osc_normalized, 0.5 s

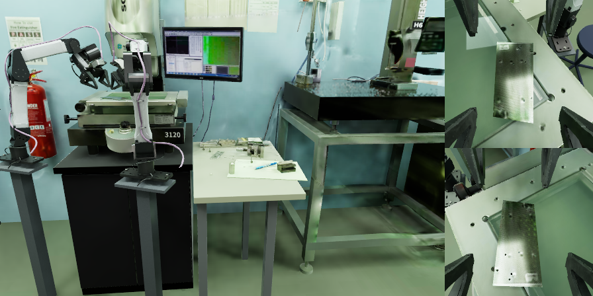R 233 -75 337, 15 73 -66, 98 -18 2, 81. L 245 26 333, -14 -74 -66, -98 17 1, 71. Camera -991 -888 515, 91 25 -32, 27 -96 1

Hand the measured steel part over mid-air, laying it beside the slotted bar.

[-0.350, -0.208, 0.130, -0.083, 0.011, -0.098, -0.83, 0.045, -0.100, -0.149, 0.000, 0.000, 0.000, -0.58]
